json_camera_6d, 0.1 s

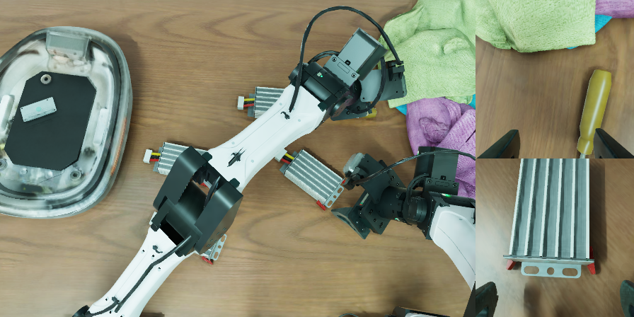R 213 69 899, -54 -8 84, 59 -75 30, 83. L 226 -132 900, 45 -15 88, 17 98 8, 50. Camera 906, 1 -33 -94
{"right": {"position": [0.213, 0.069, 0.899], "rotation": [-0.605, -0.657, -0.449, 0.588, -0.749, 0.305], "gripper": 0.083}, "left": {"position": [0.226, -0.132, 0.900], "rotation": [0.877, -0.110, -0.467, 0.166, 0.983, 0.079], "gripper": 0.050}}

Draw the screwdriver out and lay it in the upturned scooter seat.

{"right": {"position": [0.213, 0.069, 0.899], "rotation": [-0.605, -0.657, -0.449, 0.588, -0.750, 0.304], "gripper": 0.084}, "left": {"position": [0.228, -0.117, 0.937], "rotation": [0.914, -0.028, -0.406, 0.064, 0.995, 0.077], "gripper": 0.050}}
